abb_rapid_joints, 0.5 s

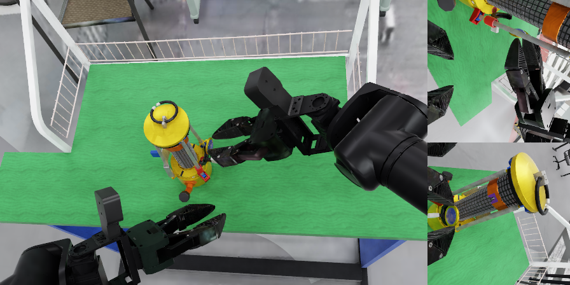R joints -70 -55 97 -95 -67 12 36, 459 -48 144, 5 84 -55, 96 -19 -20, 33. L joints 5 42 -46 -131 66 20 22, 332 -65 118, 55 -72 -42, -47 -68 56, 40. Camera 160 -200 874, 38 19 -91, 10 -98 -16
T_ROB_R: MoveAbsJ [-70.0,-54.5,97.3,-95.1,-66.8,11.6,36.4], vmax, fine, tool0;
T_ROB_R: g_MoveTo 32.7;
T_ROB_L: MoveAbsJ [4.6,42.2,-46.1,-130.5,66.4,20.4,22.1], vmax, fine, tool0;
T_ROB_L: g_MoveTo 40.3;

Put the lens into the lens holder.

T_ROB_R: g_MoveTo 0.0;
T_ROB_L: MoveAbsJ [4.7,42.3,-45.3,-131.9,64.4,22.8,22.7], vmax, fine, tool0;
T_ROB_L: g_MoveTo 41.3;
